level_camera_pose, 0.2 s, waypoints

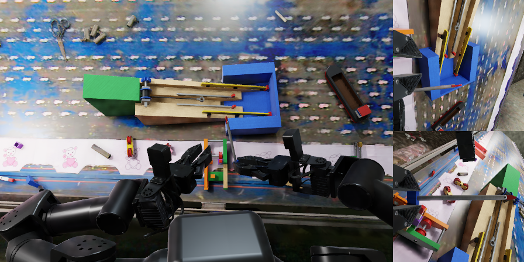R 70 917 120, -80 56 21, 56 59 58, 21. L -37 843 152, 45 62 65, 89 -40 -24, 25. Camera 1102, -7 97 24, 100 7 0
R518729280420556521556559558021 L491711288545562565589460476025

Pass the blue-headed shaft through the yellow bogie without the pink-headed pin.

R503730281413543522547562563008 L491711288545561565588460476024
